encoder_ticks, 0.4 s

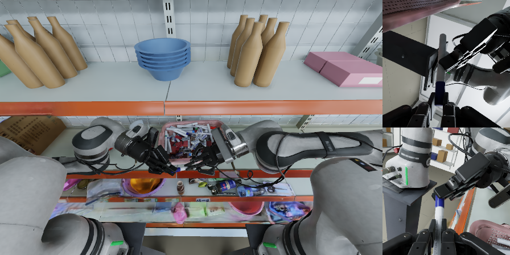R joints 98 -80 -119 -166 -44 160 -94, 233 18 141, -25 90 -36, 91 34 22, 13. L joints -81 -75 113 -162 18 129 -5, 207 75 161, -44 -87 -24, 21 -36 91, 16. Camera -29 2 622, 70 1 -71, 1 -100 -1
3168,1139,688,164,1551,3874,976,13,1128,1191,3331,201,2258,3511,1989,16

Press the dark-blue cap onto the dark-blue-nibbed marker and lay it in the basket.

3168,1136,688,162,1555,3874,973,0,1121,1189,3327,204,2260,3512,1979,45
